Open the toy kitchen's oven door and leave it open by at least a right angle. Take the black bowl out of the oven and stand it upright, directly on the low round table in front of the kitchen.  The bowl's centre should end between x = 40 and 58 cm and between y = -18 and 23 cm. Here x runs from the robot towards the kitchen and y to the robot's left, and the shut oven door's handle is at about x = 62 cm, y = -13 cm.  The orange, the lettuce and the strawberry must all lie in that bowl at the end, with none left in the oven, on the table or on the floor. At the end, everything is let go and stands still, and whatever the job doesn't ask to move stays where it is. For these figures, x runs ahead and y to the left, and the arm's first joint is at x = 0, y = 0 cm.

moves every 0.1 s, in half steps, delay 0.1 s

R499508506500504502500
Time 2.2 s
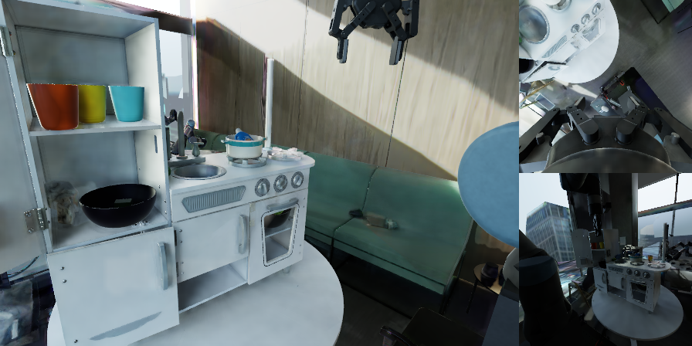C516 R550490382500600499600500501085

R496518511503506504500
R493542528506514507500
R492562538508520509500
R489590555511530512500
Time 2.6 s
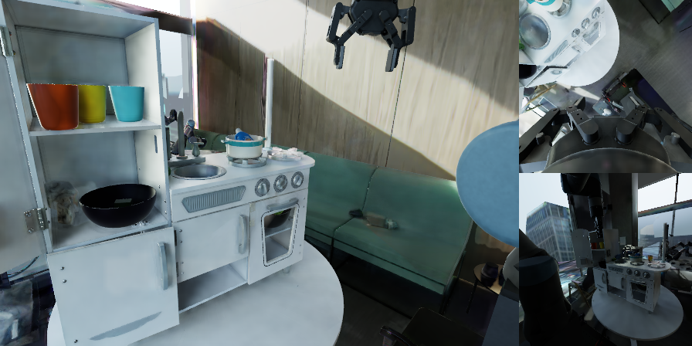C516 R549494386497600502600503496085

R485606564513534516500
R482620573514536518500
R483622577514536520500
R483624577512534520500
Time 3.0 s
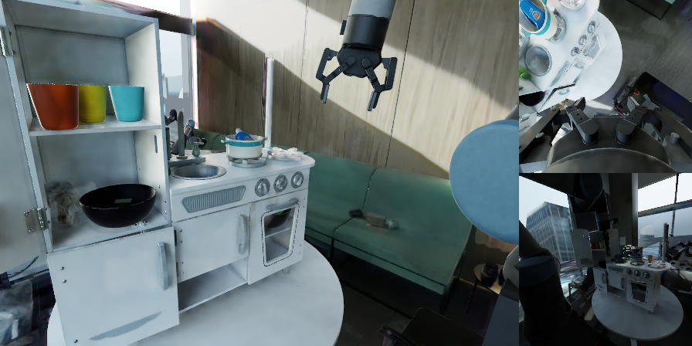C516 R546512398488598513596514476085

R485622575512534520500
R485624575510532520500
R485624575511532522500
R483624575511530522500
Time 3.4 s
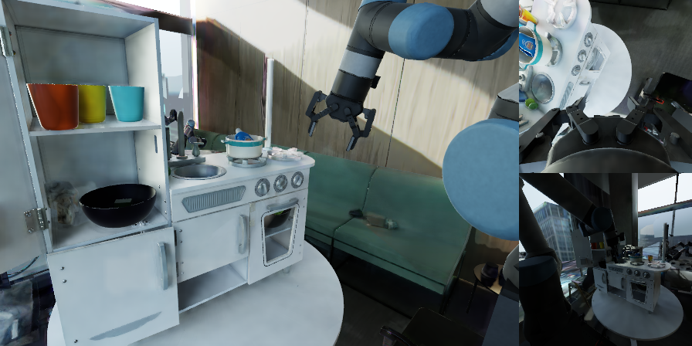C516 R543534413479595525586530459085

R482624573511530524500
R484624573511528524500
R484622573509526525500
R484622573509524525500
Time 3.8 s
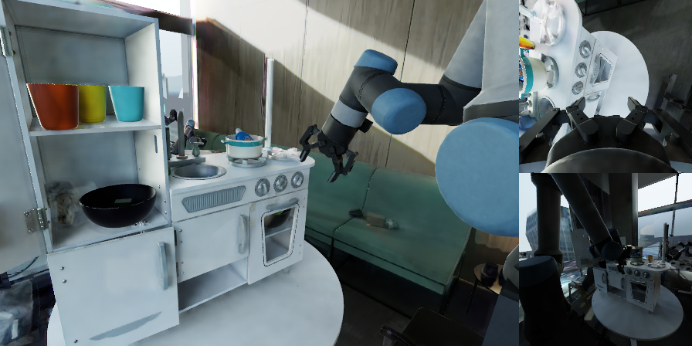C516 R540553426472589536574544448085

R484622573507524525500
R487612566507522523500
R488600560506518521500
R489580547505514515500
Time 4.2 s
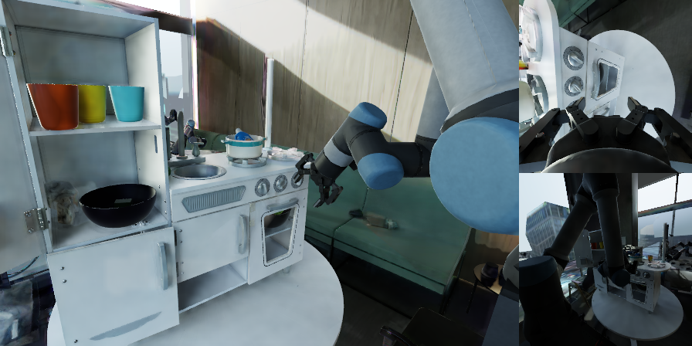C516 R537576441464581547556559441085

R491566537503512514500
R495544524502508508500
R497532513501504506500
R499516504
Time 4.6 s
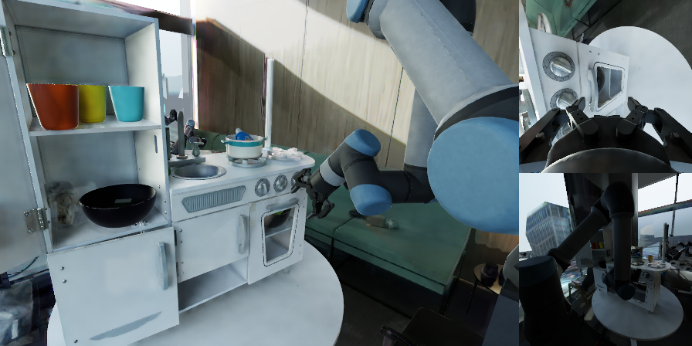C516 R535586448461576552547565440085

R500508500
R502504498
R502502498
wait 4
R497506505
R494510509
R491518516
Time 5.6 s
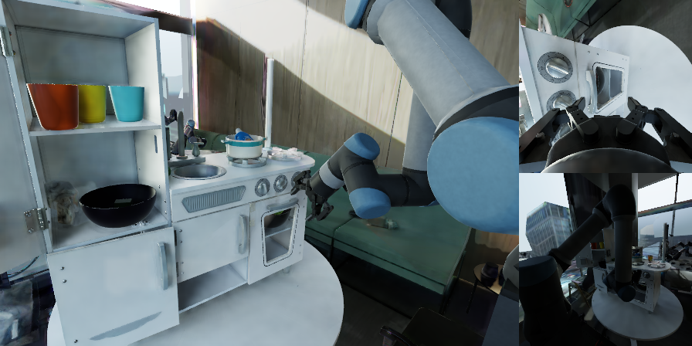C516 R535588448461576552546565440085

R488524521
R486532523
R484534522
R485534517
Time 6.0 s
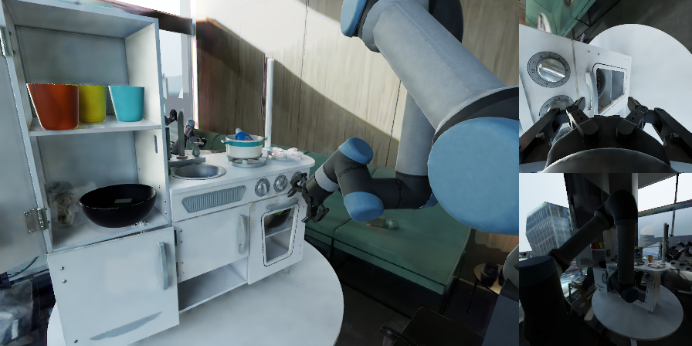C516 R533592453461576552546565440085

R485532517
R488530513
R491526508
R494520501
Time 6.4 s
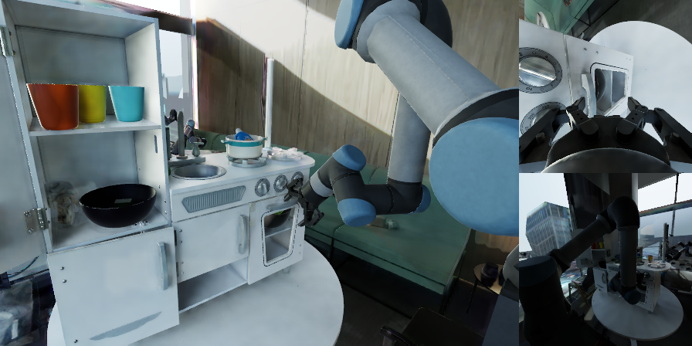C516 R531597456461576552546565440085

R496514501
R500508498
R504506497498498500500
R511504492498490498500
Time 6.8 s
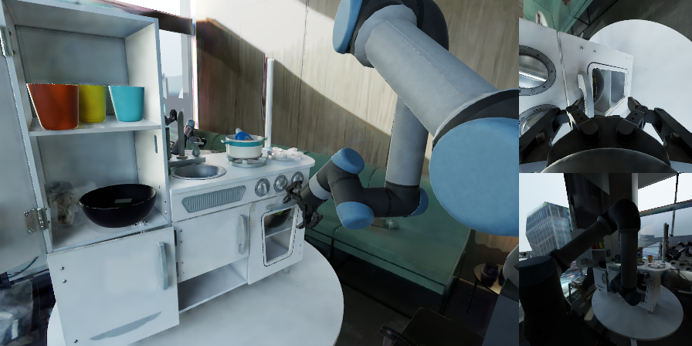C516 R530599456461576552546565440085

R516502489495484497500
R525498485495474495500
R533496483493468493500
R545496483492458491500
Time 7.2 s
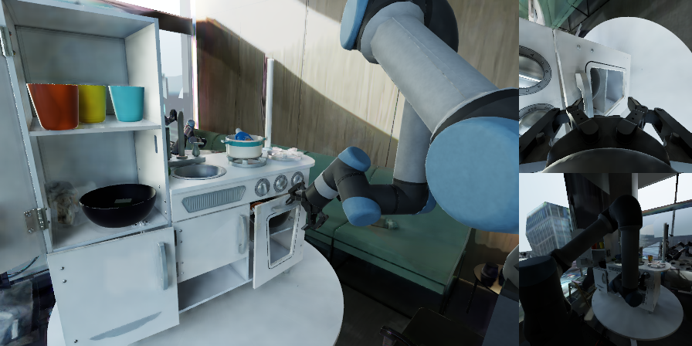C516 R534599454457579544554562443085

R554496483492454489500
R565496487496446489500
R570494492498440490500
R578494502499434496500
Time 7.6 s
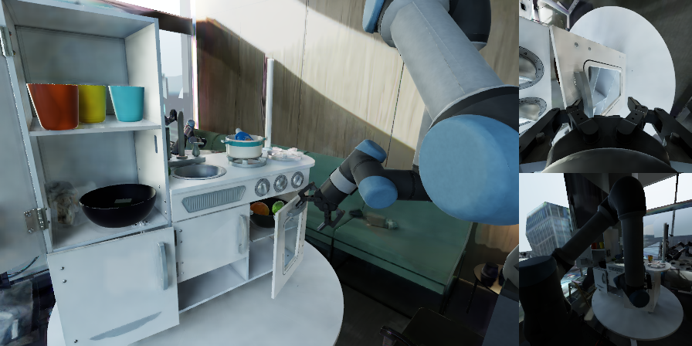C516 R544599451451583526573555460085

R580494512500430500500
R583496526502426500500
R583496534502424500500
R581496547502424500500
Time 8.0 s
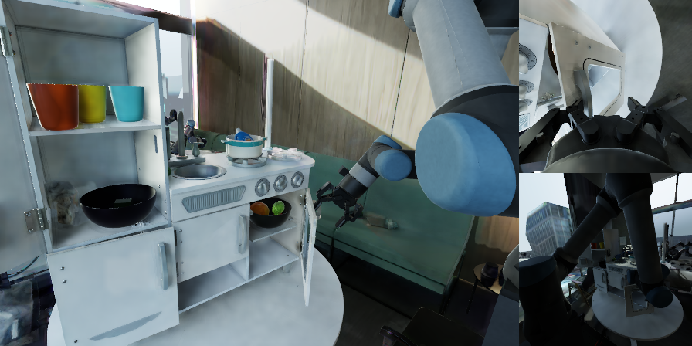C516 R556599452446584505583555490085

R577494556502424500500
R566496562502424500500
R558498564502426500500
R546502566500430500500
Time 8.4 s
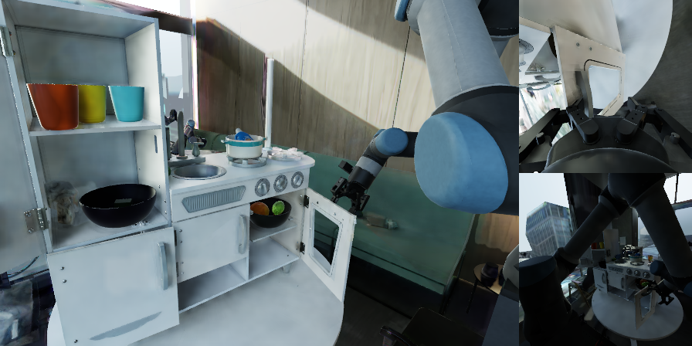C516 R571598463451584477576554535085

R538502566500434500500
R527504562500442500500
R520506555500446500500
R510504549500454500500
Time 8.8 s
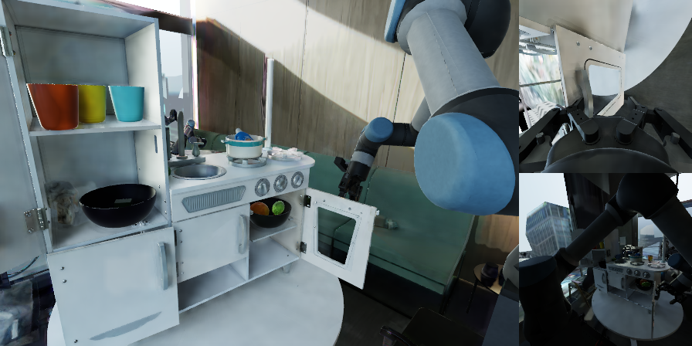C516 R578598475464584459556554562085

R507504544500460500500
R503504532500470500500
R501506526500476500500
R499506515500484500500
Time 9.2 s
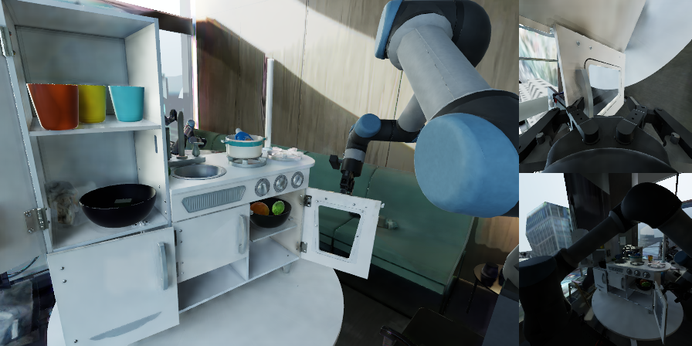C516 R580598482474584452540554574085

R498506509500490500500
R499500504
R499494504
R501472506
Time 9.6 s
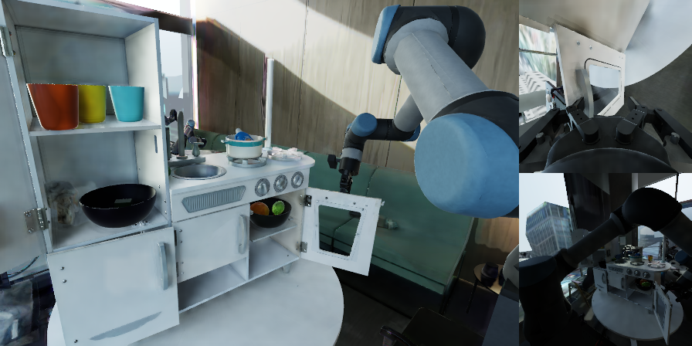C516 R580598484477584451536554576085

R504454509
R505432513
R505424515
R505434513
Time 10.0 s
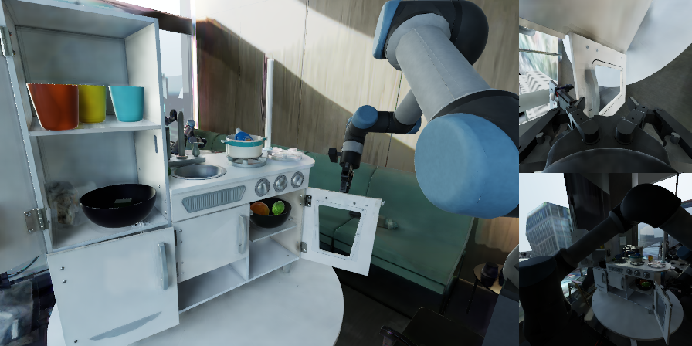C516 R581590485477584450536555576085

R504450511
R504472507
R503484505
R503492504
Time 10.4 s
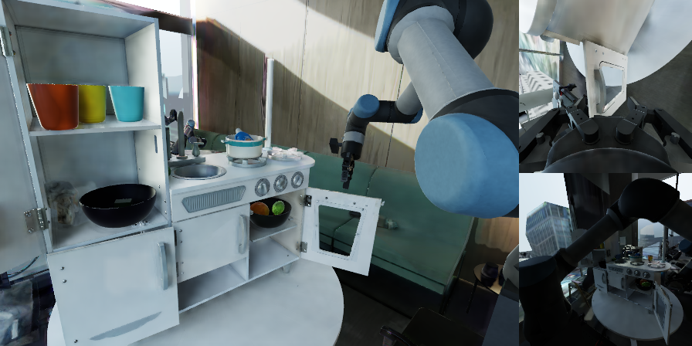C516 R581583487477584450536555576085

R501494504
R501494504
R500496502
hold
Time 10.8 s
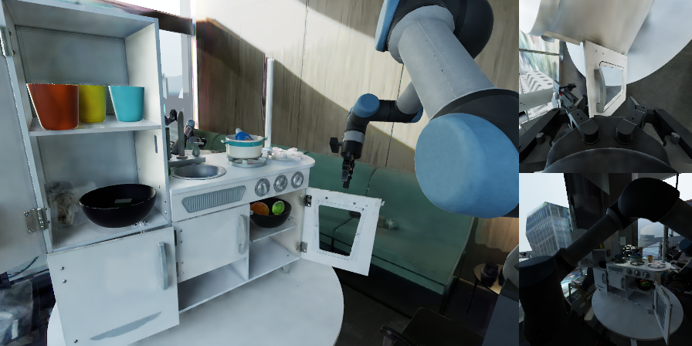C516 R581582487477584451536555576085

hold
hold
hold
R501490494500510498460
R500480488499518496460
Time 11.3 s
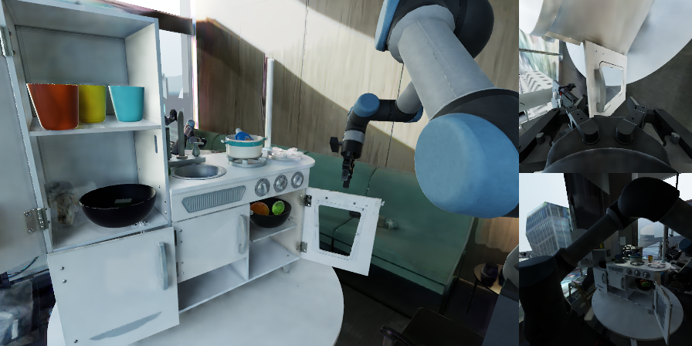C516 R581582487477584451536554576084

R496458470498548492460
R493446456500568490460
R485442436496600489470
R479448429492612489481
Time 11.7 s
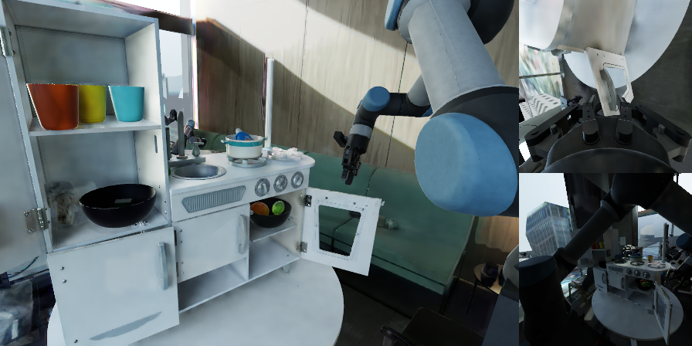C516 R581576482469585457556553564042

R469466419483624497495
R463480418480622502500
R455500421476618511500
R452506426473614516500
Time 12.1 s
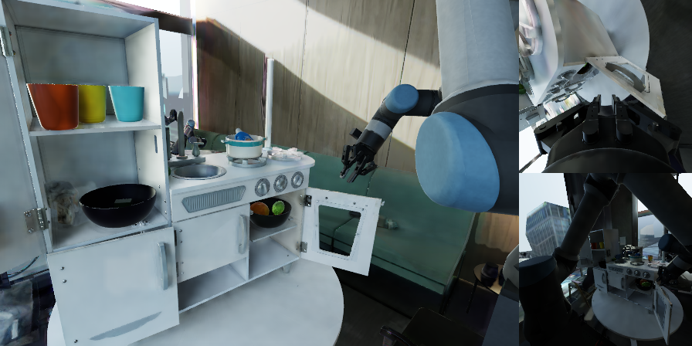C516 R575569467447583485584554496023

R443520440466606525500
R435526450464598532500
R425540471459586539500
R416552477456580544500
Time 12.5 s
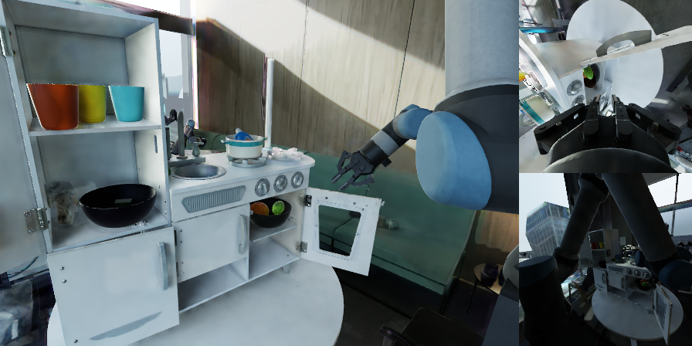C516 R564572456432573510552557437023

R405566495449566549500
R396574499445558552500
R396576511445542550500
R401576514447532548500
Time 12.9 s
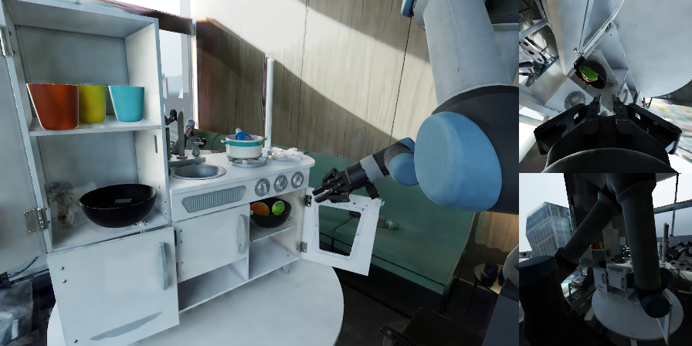C516 R549581456421557521509545411023

R418564517457520539500
R429558513462514532500
R454538505473508520500
R468530503480504514500
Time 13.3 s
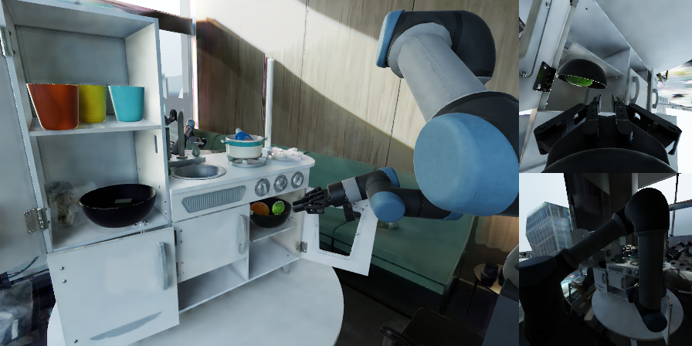C516 R532593459411540520484515402023

R485516499491502506500
R491512498
R497506495
R499506494
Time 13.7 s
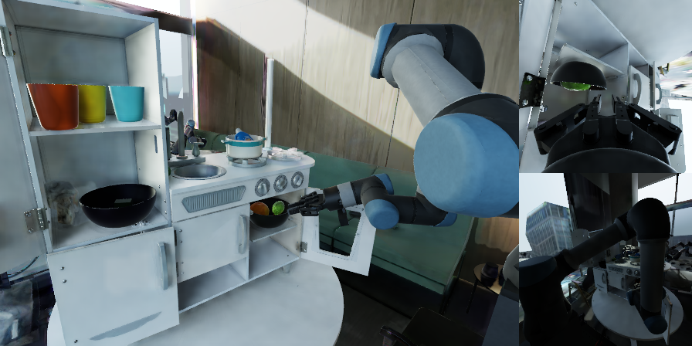C516 R530595460409538520482509402023

R499506494
R499504496
R500502498
R500502498
